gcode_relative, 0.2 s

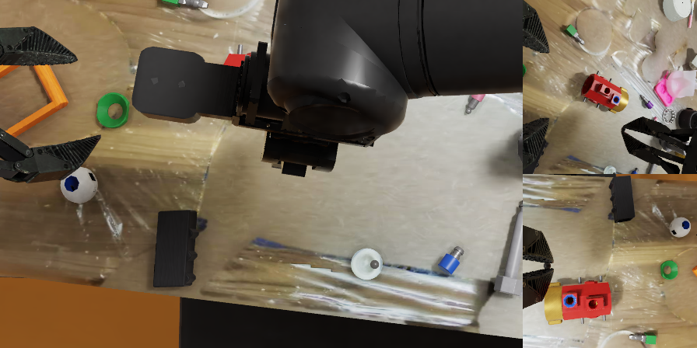R 251 -30 104, 2 29 -96, 99 -14 -2, 8. L 280 150 151, 19 -54 -82, -94 -34 0, 77. Camera 146 -210 901, 8 25 -96, 2 -97 -25

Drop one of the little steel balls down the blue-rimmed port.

T1 G91 G1 X13.9 Y5.4 Z0.2 A2.0 B-0.6 C0.9 S0.0
T2 G91 G1 X0.0 Y0.0 Z0.0 A0.0 B0.0 C0.0 S77.3
